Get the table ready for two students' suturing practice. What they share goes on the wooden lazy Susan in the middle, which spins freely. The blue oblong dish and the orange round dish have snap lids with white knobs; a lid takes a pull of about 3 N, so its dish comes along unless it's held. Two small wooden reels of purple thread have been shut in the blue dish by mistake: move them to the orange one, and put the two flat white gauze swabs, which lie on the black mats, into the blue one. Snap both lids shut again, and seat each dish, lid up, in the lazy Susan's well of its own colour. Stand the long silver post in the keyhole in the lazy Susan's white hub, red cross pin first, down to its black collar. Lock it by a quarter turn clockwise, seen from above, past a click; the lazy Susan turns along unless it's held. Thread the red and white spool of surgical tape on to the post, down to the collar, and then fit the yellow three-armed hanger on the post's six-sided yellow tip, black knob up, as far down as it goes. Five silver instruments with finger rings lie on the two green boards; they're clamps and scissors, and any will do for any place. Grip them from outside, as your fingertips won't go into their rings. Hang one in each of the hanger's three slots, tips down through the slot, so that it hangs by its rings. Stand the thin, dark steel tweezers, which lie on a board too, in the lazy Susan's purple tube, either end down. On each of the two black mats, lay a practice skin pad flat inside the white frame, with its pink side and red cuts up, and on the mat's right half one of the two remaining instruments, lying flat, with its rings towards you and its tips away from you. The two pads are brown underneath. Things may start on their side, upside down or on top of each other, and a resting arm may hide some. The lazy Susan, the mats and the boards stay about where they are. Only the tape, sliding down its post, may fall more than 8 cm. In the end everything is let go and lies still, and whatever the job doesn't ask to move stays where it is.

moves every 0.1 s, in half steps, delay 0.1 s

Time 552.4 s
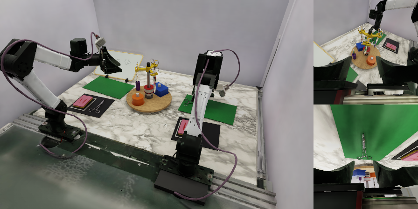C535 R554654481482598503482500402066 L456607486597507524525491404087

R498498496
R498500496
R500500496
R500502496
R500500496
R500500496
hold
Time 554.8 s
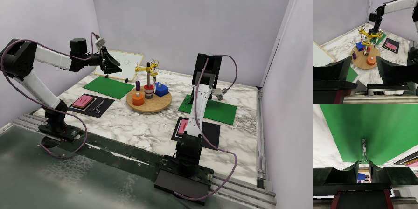C535 R552661481482598505484502401034 L456607486597507524525491404087

R491532495
R494524496
R498518496
R500516496
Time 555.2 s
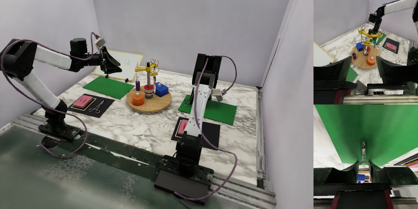C535 R552662481482598505484502401034 L456607486597507524525491404087

R498514496
R498514496
R498514496
R498514496
R498516496
R498514496
R499512498
R499510498
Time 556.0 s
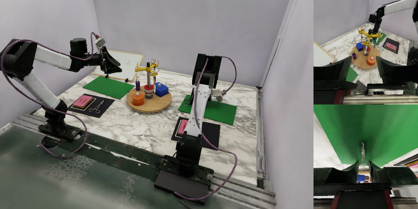C535 R552662480482598505484502401034 L456607486597507524525491404087

R499510498
R499510498
R499510498
R499510498
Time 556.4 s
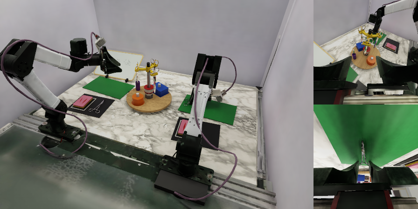C535 R552662480482598505484502401034 L456607486597507524525491404087

R499508498
R498508496
R498508496
R499508498
R499508498
R499508498497500499466
R499508498497500499466
R502508499497500499478
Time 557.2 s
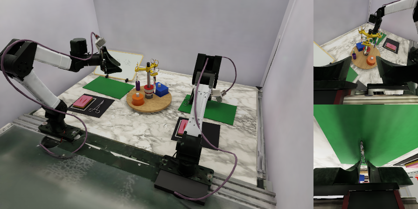C535 R551662480481598505484502401020 L456607486597507524525491404087

R502508499497500499483
R503508501497500499483
R503506501499500498483
R503506503
R503506503
R503506501
R503506501
R502506499
R502506499
R502506499
R503506501
R502506499
R502506499
R502506499
R502506499
R502506499
R500492489496498500490
R498480479491496499490
R502456473493488499490
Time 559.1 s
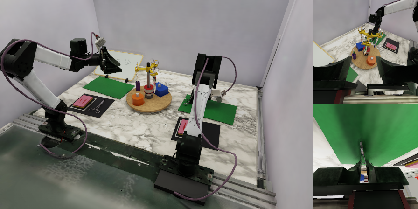C535 R551662480481598505484501401018 L456607486597507524525491404087

R508436466495480498490
R512412450497466497490
R517392441503454497490
R515390422504446498490
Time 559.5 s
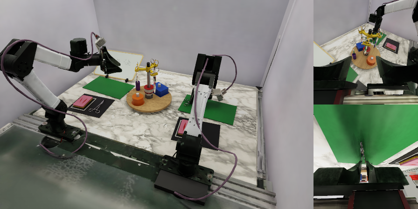C535 R551660477481598499492498400018 L456607486597507524525491404087

R516386409506440500490
R519390425510454498490
R520400418508452499490
R521412415508448499490
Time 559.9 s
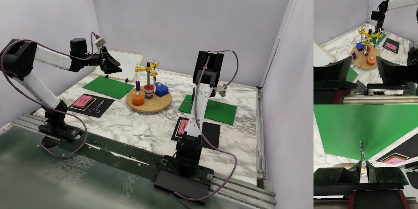C535 R553653468481598495515498401018 L456607486597507524525491404087

R520424403506440498490
R522426396507438497490
R526430400511436495490
R529436408513434495490
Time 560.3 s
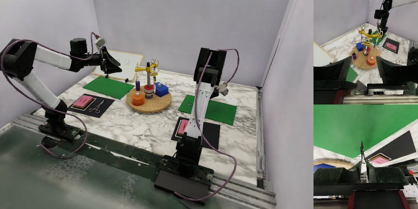C535 R555649456482598490539497408018 L456607486597507524525491404087

R531448413515434494490
R532460415515432494490
R531470413515432494490
R532474415515432494490
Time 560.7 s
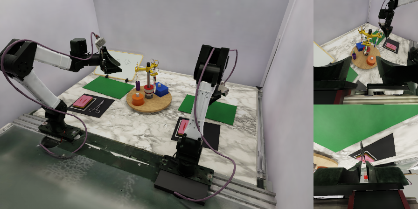C535 R557647442485598485564498423018 L456607486597507524525491404087

R534484421517434493490
R536492424518434490490
R535506427516438491490
R532514430516442491490
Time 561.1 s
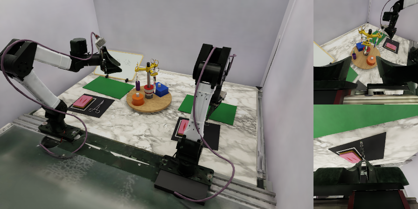C535 R559650429489598483583499444018 L456607486597507524525491404087

R528506454514456492490
R521506463513468495490
R517504473513476495490
R511506469511482495490
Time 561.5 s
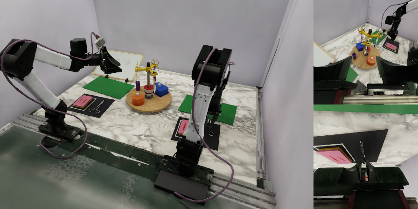C535 R561656420492598481592500461018 L456607486597507524525491404087

R511498474509486496490
R511496485509490496490
R511494491507494497490
R507494491506496498490
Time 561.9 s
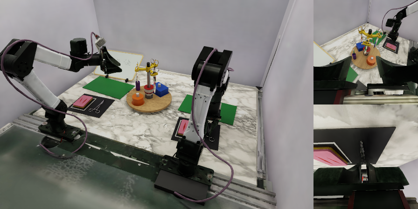C535 R561660415493598480594500467018 L456607486597507524525491404087

R505494487
R504494488504496500490
R504494488
R504492490503498501490
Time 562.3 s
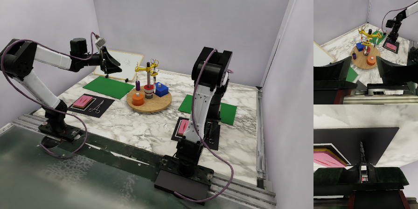C535 R561662414493598480595500468018 L456607486597507524525491404087

R504486494
R502482495505500502490
R500480496
R500480496
R500482496
R500482496
R502482495
R500482496
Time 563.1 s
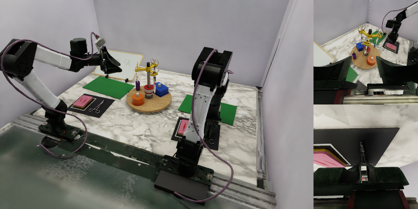C535 R561662414493598480595500468018 L456607486597507524525491404087

R498482496
R495484498
R494492496
R493498494
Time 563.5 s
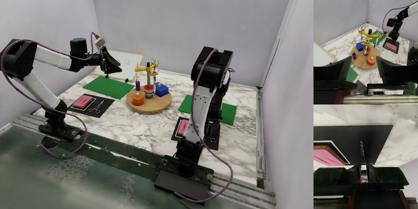C535 R562660414494598483595500468018 L456607486597507524525491404087

R496502495
R497502497
hold
hold
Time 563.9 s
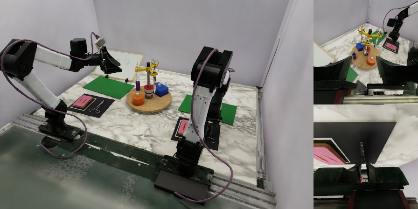C535 R561660414493598482595501468018 L456607486597507524525491404087

hold
R502504504
R501506508
R502512514
R504516520
R503518523
R506520524
R507518527
R507516527506500498490
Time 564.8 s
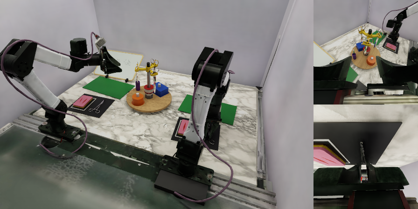C535 R560661413491597479595502468018 L456607486597507524525491404087

R506516524
R506510519
R506506515503500497490
R505506513
